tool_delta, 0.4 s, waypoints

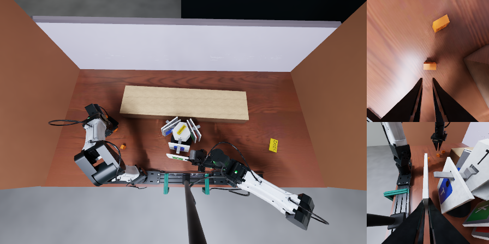R 33 750 70, -89 43 16, 18 1 98, 7. L -414 823 251, -19 97 15, 59 -1 81, 16. Camera 896, 1 94 34, 100 -1 0

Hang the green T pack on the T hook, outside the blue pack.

R499506503499500499493 L500500500500500500499
